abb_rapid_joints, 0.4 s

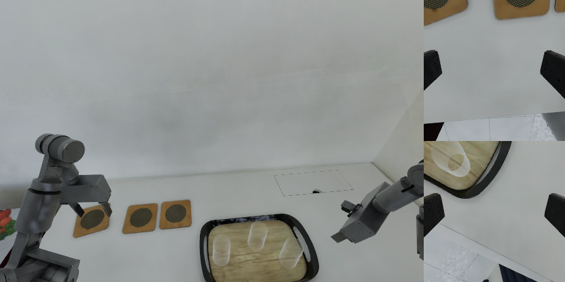R joints 134 -62 -92 -114 41 139 -19, 398 -425 282, 23 1 -97, 62 -77 14, 94. L joints -119 -88 104 -108 -14 134 -22, 483 416 242, 1 -3 -100, 0 -100 3, 94. Torso joints 344. Base. Head 0 37. Camera 56 -2 884, 80 -1 -60, -1 -100 0
T_ROB_R: MoveAbsJ [134.1,-62.0,-92.0,-113.8,41.5,139.4,-18.9], vmax, fine, tool0;
T_ROB_R: g_MoveTo 94.0;
T_ROB_L: MoveAbsJ [-119.1,-88.2,104.3,-107.9,-13.8,134.1,-21.6], vmax, fine, tool0;
T_ROB_L: g_MoveTo 93.8;
Set_torso [344.2];
Set_base [0.0,0.0,0.0];
Set_head [0.0,37.4];

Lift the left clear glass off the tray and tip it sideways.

Set_base [18.6,-6.8,0.0];
